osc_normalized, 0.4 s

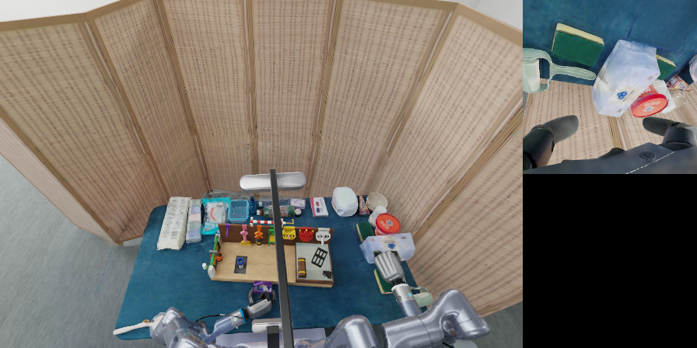R 310 -492 252, 41 -40 -82, 87 45 21, 64, tips -15 87 132, -23 144 135, -28 81 85, -45 82 78, -63 85 72. L 301 25 21, 86 -9 -50, -11 -99 -1, 85, tips 0 74 139, 11 150 148, 16 84 79, 34 90 74, 51 88 66. Camera -105 22 1252, 69 -2 -73, -5 -100 -2

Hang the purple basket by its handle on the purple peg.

[0.000, 0.000, 0.000, 0.000, 0.000, 0.000, -0.30, 0.000, 0.000, 0.000, 0.000, 0.000, 0.000, 0.000, 0.000, 0.000, 0.000, 0.000, 0.000, 0.000, 0.000, 0.000, -0.026, -0.007, 0.077, 0.000, 0.000, 0.000, 0.23, 0.000, 0.000, 0.000, 0.000, 0.000, 0.000, 0.000, 0.000, 0.000, 0.000, 0.000, 0.000, 0.000, 0.000, 0.000]
